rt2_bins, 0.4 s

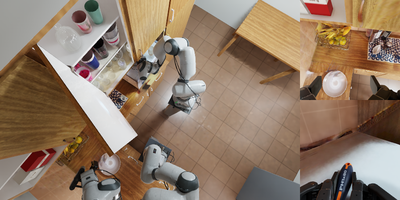R 596 -525 346, 58 -71 -41, -79 -61 -7, 30. L 350 519 780, 50 2 -87, 1 -100 -1, 89. Camera 126 84 1785, 9 -16 -98, -88 -48 0

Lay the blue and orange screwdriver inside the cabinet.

0 69 171 151 119 134 138 255 128 128 128 128 128 128 0
